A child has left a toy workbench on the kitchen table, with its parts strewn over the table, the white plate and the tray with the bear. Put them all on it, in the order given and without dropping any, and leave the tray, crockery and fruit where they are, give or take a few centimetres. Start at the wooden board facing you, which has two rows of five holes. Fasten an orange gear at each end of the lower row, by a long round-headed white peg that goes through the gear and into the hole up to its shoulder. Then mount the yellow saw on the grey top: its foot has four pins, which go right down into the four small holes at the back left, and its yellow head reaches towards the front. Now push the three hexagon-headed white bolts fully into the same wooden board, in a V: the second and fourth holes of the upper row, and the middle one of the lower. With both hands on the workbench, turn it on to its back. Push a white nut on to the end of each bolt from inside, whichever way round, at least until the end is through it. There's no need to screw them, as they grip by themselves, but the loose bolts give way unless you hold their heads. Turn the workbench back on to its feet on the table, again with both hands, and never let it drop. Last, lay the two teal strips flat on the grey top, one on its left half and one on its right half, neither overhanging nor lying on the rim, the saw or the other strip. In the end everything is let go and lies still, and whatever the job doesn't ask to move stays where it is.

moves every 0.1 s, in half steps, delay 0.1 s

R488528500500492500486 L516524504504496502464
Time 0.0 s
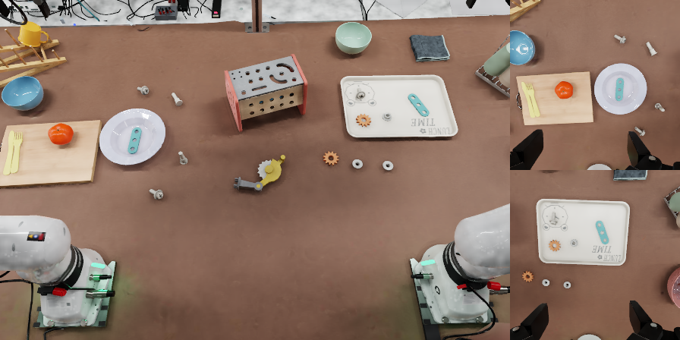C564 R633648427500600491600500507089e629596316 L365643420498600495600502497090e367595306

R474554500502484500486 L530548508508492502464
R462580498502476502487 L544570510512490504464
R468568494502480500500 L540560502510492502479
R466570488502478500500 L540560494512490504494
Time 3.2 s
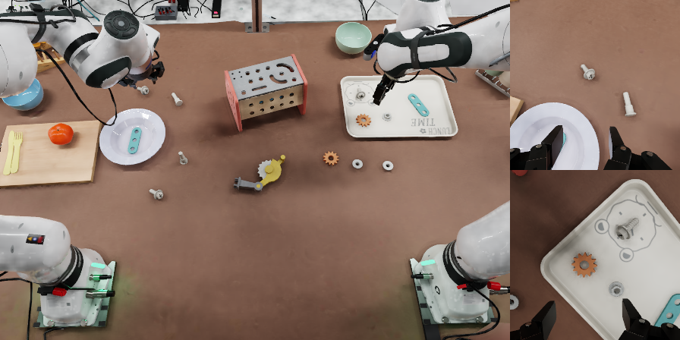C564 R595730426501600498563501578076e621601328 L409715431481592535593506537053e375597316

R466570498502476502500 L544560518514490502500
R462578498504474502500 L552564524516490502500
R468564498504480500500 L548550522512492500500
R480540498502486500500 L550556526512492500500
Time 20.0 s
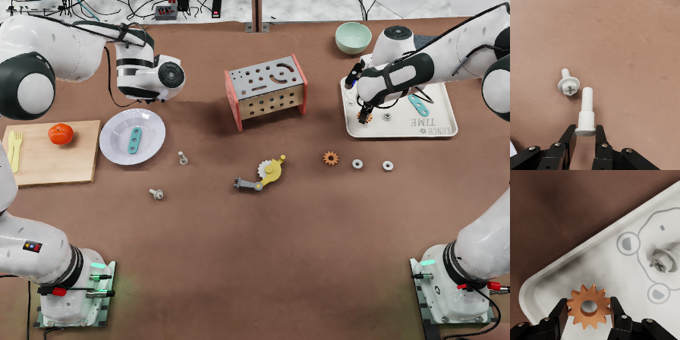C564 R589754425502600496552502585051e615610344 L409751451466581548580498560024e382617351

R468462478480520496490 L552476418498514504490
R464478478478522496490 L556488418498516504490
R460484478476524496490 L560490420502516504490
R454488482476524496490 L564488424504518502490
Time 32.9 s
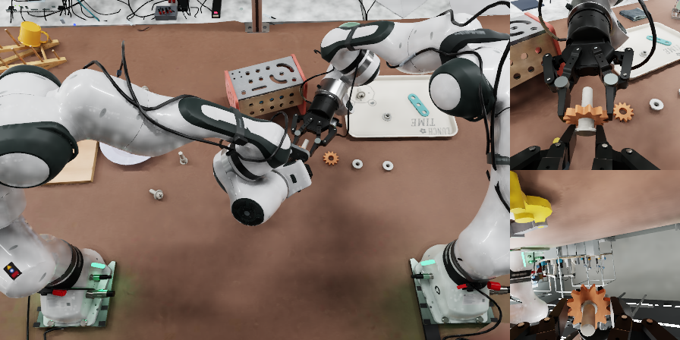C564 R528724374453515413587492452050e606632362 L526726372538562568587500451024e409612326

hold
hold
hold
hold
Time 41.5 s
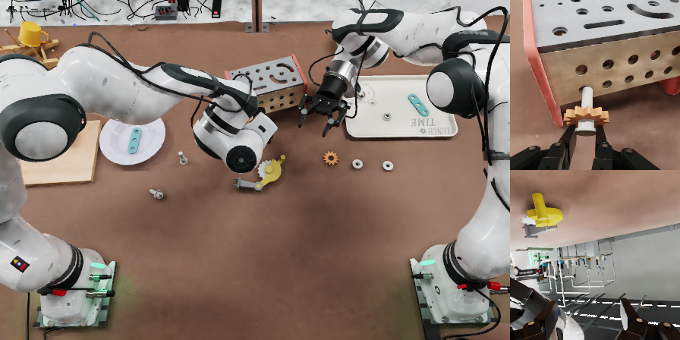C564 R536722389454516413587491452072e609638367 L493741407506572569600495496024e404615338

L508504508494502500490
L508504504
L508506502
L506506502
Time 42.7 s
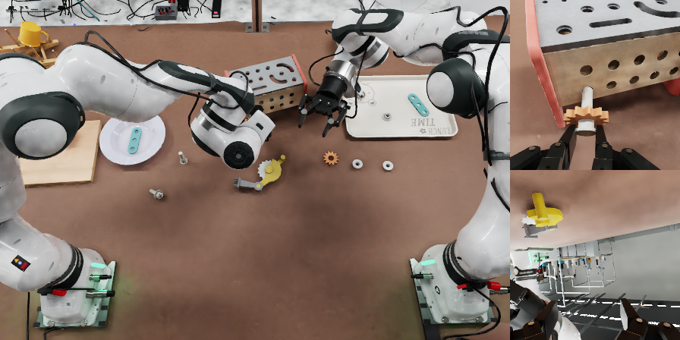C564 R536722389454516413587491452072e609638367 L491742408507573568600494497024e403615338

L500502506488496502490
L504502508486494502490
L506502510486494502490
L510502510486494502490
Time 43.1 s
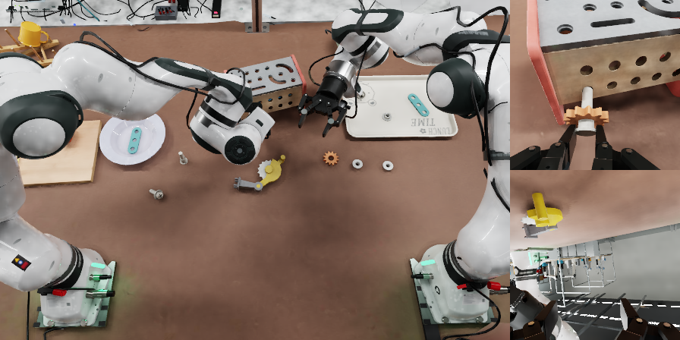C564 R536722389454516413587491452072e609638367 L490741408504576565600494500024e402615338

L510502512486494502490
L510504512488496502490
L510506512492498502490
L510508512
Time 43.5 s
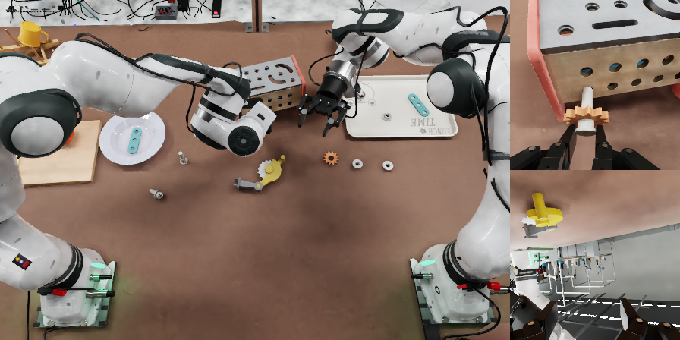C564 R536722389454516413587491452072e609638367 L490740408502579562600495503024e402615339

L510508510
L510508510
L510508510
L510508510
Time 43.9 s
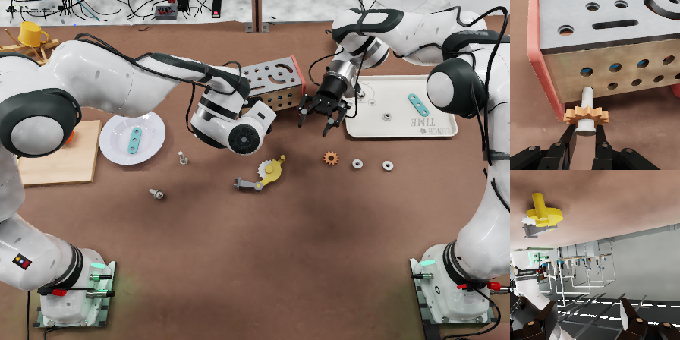C564 R536722389454516413587491452072e609638367 L490740408502579561600495504024e402615339

L510508510
L510508510
L508508506
L508506500
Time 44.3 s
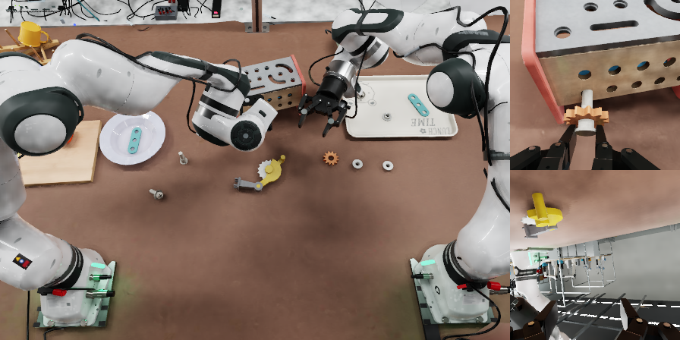C564 R536722389454516413587491452072e609638367 L491741410501580560600496504024e402616340

L508502496
L506502494
L506502494
L506500496496496500490
L506498500492492502490
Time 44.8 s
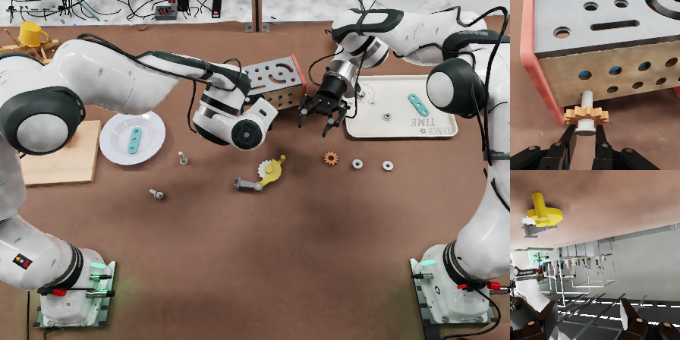C564 R536722389454516413587491452072e609638367 L491741410501580560600496504024e402617340

L504496502488488502490
L504494506486486502490
L504496512488480502490
L504498516490476504490
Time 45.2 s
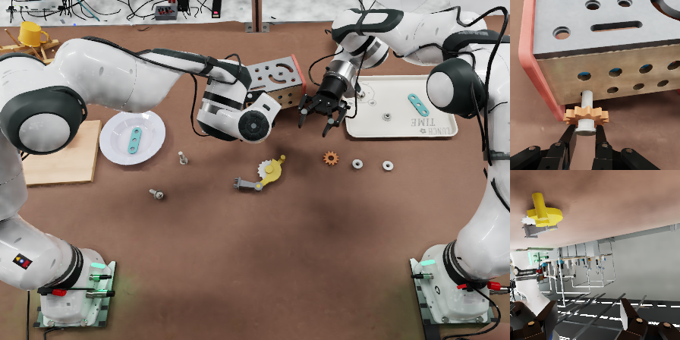C564 R536722389454516413587491452072e609638367 L492741410497583556600497509024e403617341

L504500520492476504490
L504500522492478502490
L500502522494486502490
L496502522496492502490
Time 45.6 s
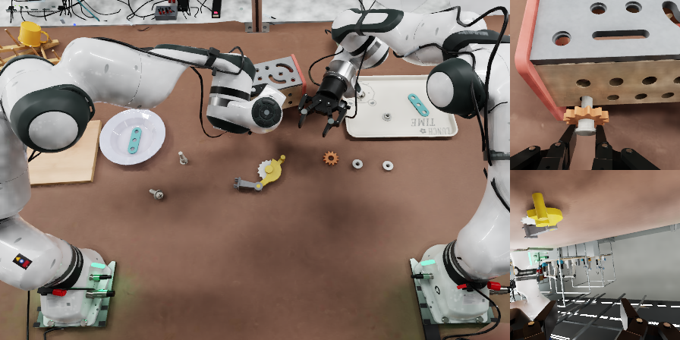C564 R536722389454516413587491452072e609638367 L493740413490586550598499521024e405621343

L494502520
L492502520
L490502522498498498490
L488502524
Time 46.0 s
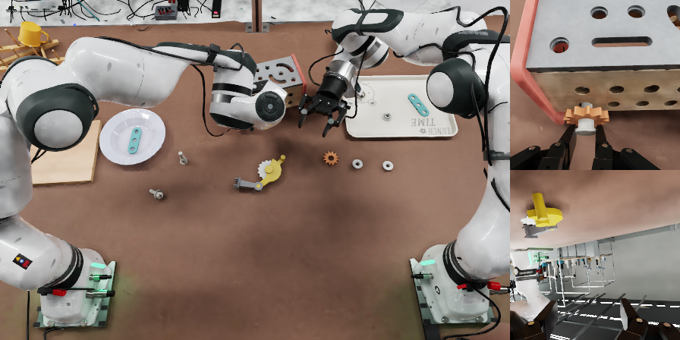C564 R536722389454516413587491452072e609638367 L493741415488587549597500523024e405622345

L490500520
L492500514
L494498508
L492498508
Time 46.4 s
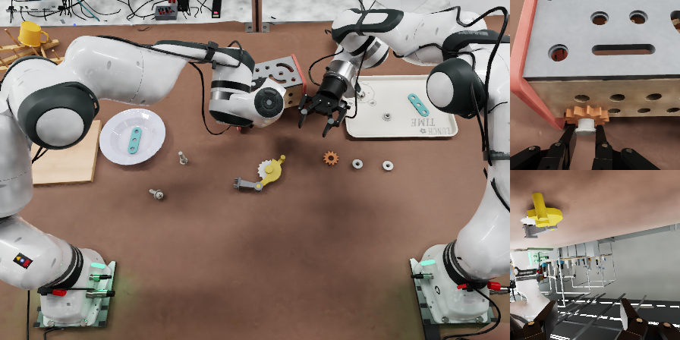C564 R536722389454516413587491452072e609638367 L492741417488587548597500523024e405623346

L492498508
L492498508
L492500508
L492500506
L492500506
L494500502
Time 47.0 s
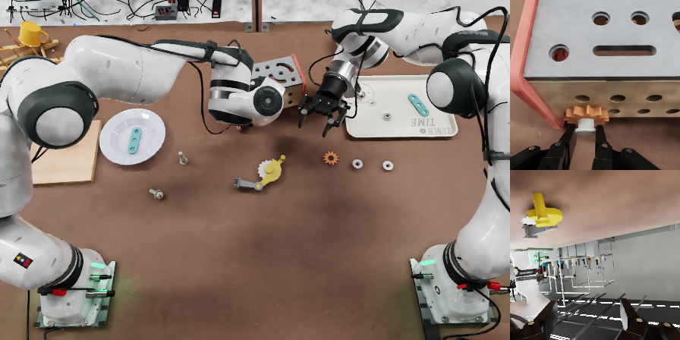C564 R536722389454516413587491452072e609638367 L492741417489587548597499524024e405623346

L494500500
L496500498
L496498498
L496498498500500502520
L496500498500500502520
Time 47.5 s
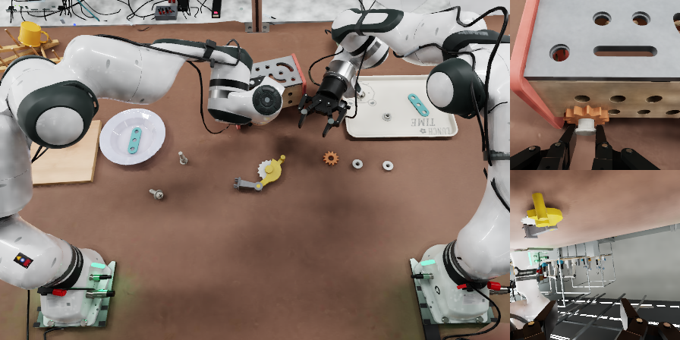C564 R536722389454516413587491452072e609638367 L492741418489587548597499524024e405623346

L496498498500500502520
L496498496500498502514
L502498494
L504498492
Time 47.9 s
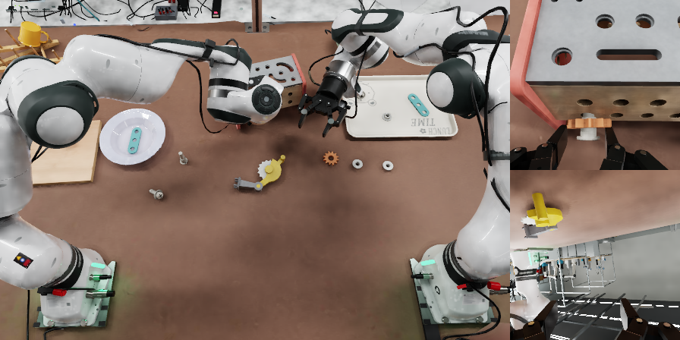C564 R536722389454516413587491452072e609638367 L491741419489587548597500524044e404623346

L502498492
L502496494
L500496496
L500496498
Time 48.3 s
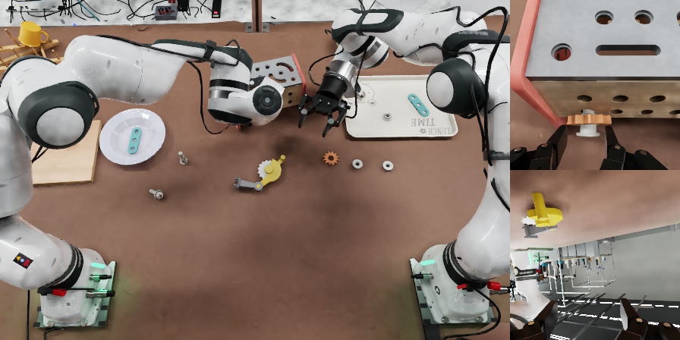C564 R536722389454516413587491452072e609638367 L491741418488587548597500524044e405623346

L500496500
L500496502
L504466470
L508436440500498498500
L490438418496490496500
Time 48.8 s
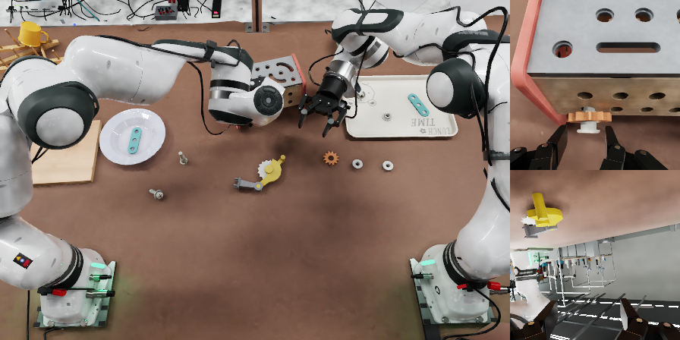C564 R536722389454516413587491452072e609638367 L492740416488588547597500525044e405622345

L464450408494484494500
L442472410492478492500
L424492416490474490500
L416502422488472488500
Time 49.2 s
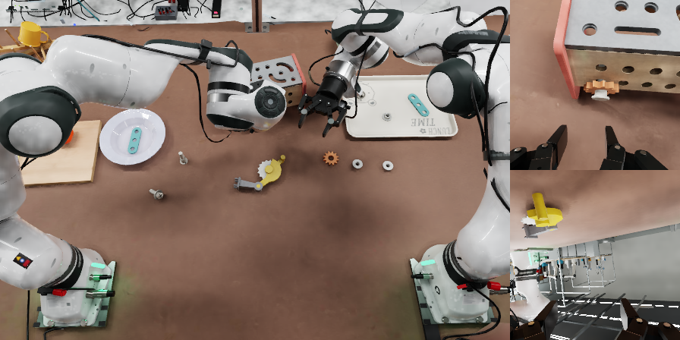C564 R536722389454516413587491452072e609638367 L492733405487589543595499530044e402616339

L418504428486472486500
L414504434486470484500
L412502438486468484500
L420498448488470484500
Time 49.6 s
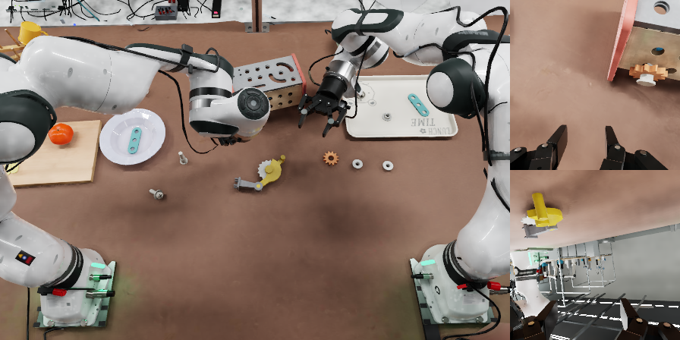C564 R536722389454516413587491452072e609638367 L481734393486593533590498544044e397609333

L414498454488470484500
L410496460488468484500
L418496470490472486500
L412496480490472484500
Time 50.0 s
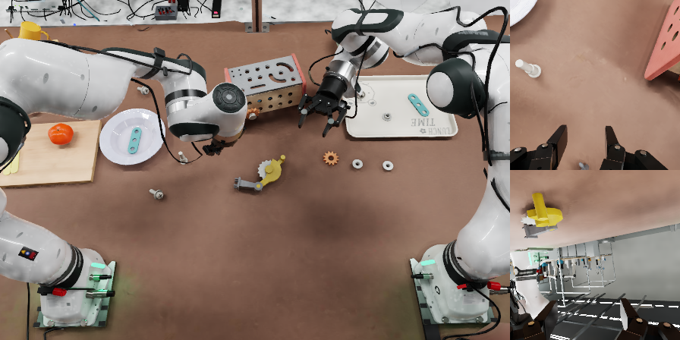C564 R536722389454516413587491452072e609638367 L468735385487597521580497561044e390603326

L410496486488472484500
L418496492490474486500
L412496504492474486500
L412496510492474486500
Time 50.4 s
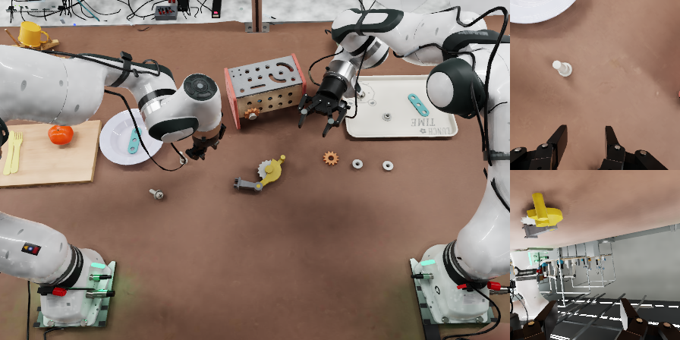C564 R536722389454516413587491452072e609638367 L457736382490599512570499572044e385600320

L414496514492476486500
L436494516498484490500
L446494522500488492500
L456494520500490492500
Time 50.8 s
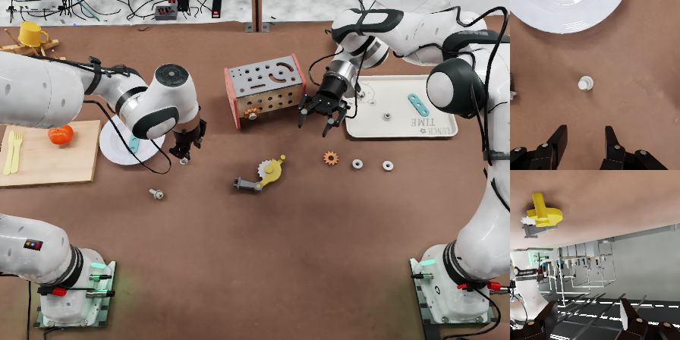C564 R536722389454516413587491452072e609638367 L445736382494600503559501581044e381597315

L460494520500490492500
L460496522500490492500
L464496522502492494500
L468496520502494494500
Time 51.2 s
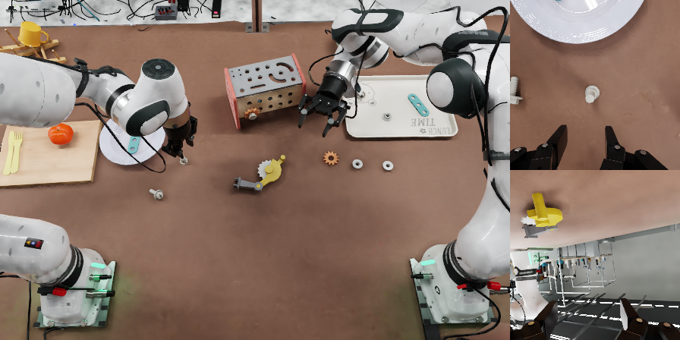C564 R536722389454516413587491452072e609638367 L439736384497600500553502585044e380597314

L472494518502496494500
L474494516502496494500
L474494516504496496500
L474494516
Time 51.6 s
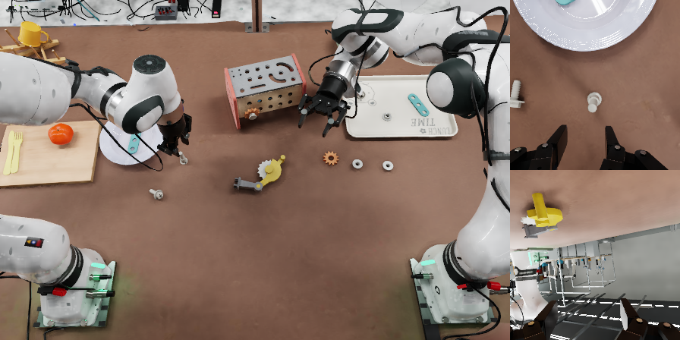C564 R536722389454516413587491452072e609638367 L436737385499600498550503586044e379597314

L480494514
L486494512
L490494510
L492494510
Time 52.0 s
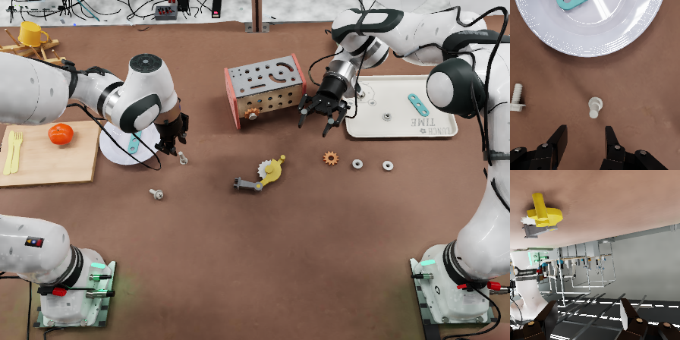C564 R536722389454516413587491452072e609638367 L434737386499600497549503587044e379597313

L492494508
L492494506
L496496504
hold
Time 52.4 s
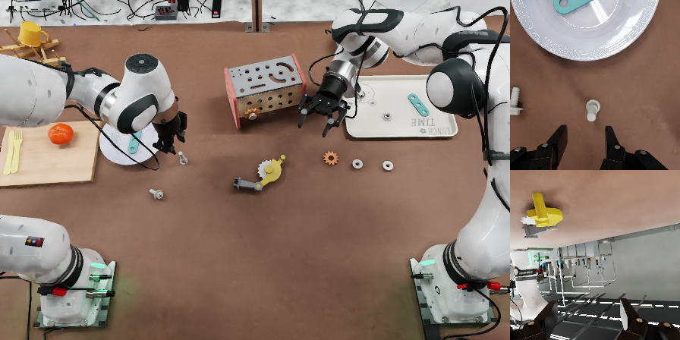C564 R536722389454516413587491452072e609638367 L433736387500600500549500587044e379596312

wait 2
L502504500
L502504500
L502502500
L504502500
L504502500
L504502500
L504502500
L504502500
L504502500
L504502500
L504502500
L504502500
L502502500
L502502500
hold
L504526502498500498500
L506546504
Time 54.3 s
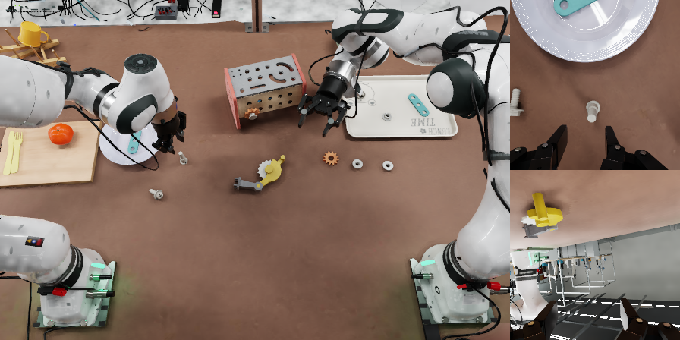C564 R536722389454516413587491452072e609638367 L433736387500600500549500587044e379596312

L506548504
L500552504
L496548508
L492536510
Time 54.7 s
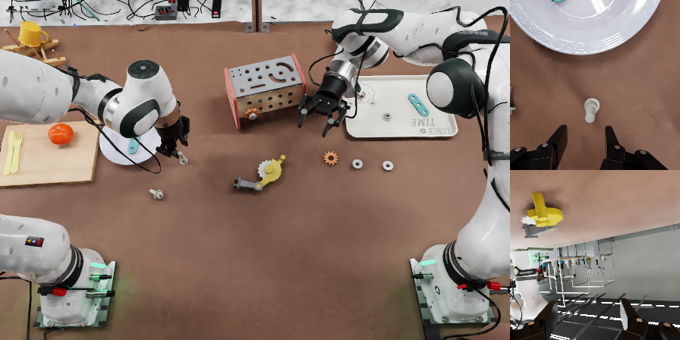C564 R536722389454516413587491452072e609638367 L435742386502600498550500587044e379598318

L492530510
L492524510
L492522512504498504500
L494514510504498504500
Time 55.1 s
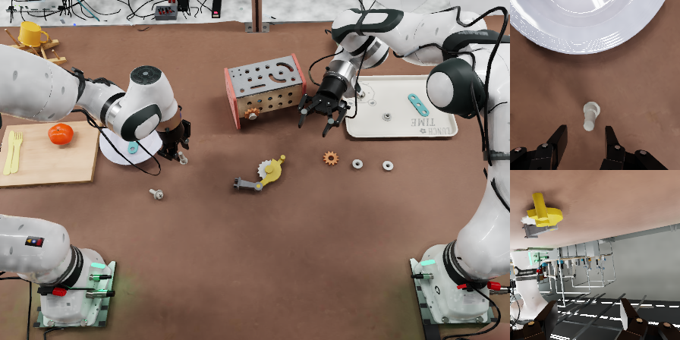C564 R536722389454516413587491452072e609638367 L435747387502600498550501587044e380599322

L494514510
L494516510
L494518510
L496518508
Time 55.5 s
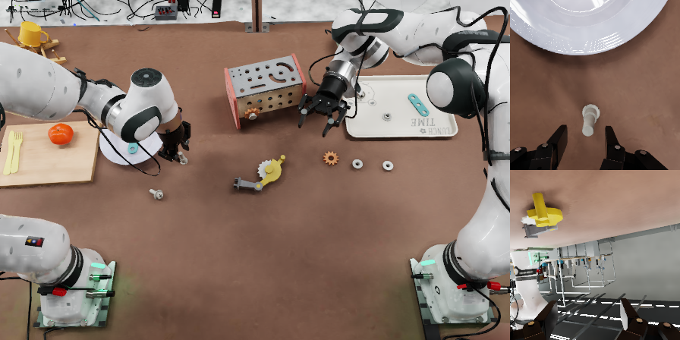C564 R536722389454516413587491452072e609638367 L434749387502600498550501587044e380600324

L496514508
L498508508
L496504508
L496500510
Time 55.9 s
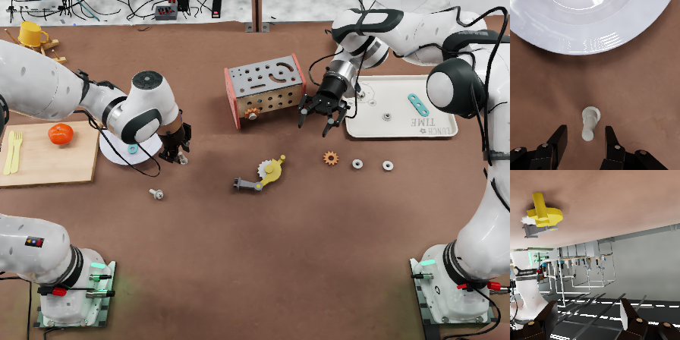C564 R536722389454516413587491452072e609638367 L434751387502600498550501587044e380601327

L496500510
L496500510
L498500508
L500500506
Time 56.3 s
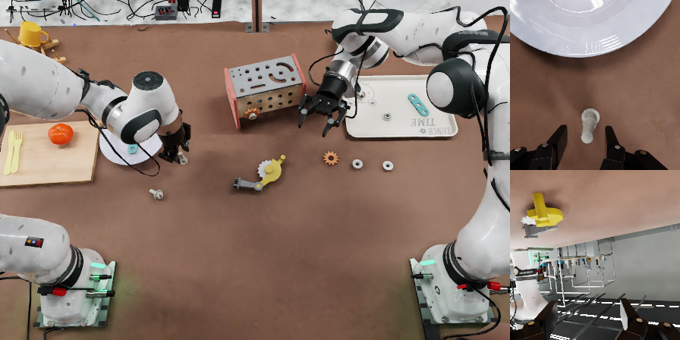C564 R536722389454516413587491452072e609638367 L434751387501600499549500587044e380601327

hold
hold
hold
hold
